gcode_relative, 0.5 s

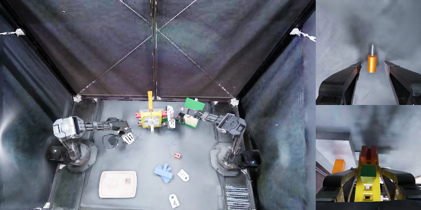R 227 -35 72, -5 64 -77, -99 -11 -2, 42. L 114 188 18, -12 12 -99, 75 66 -1, 36. Camera -241 -32 1236, 45 1 -89, 2 -100 0

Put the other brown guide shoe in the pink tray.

T1 G91 G1 X0.0 Y0.0 Z0.0 A0.0 B0.0 C0.0 S0.0
T2 G91 G1 X-0.4 Y-0.6 Z1.9 A-0.1 B0.0 C-0.2 S40.2
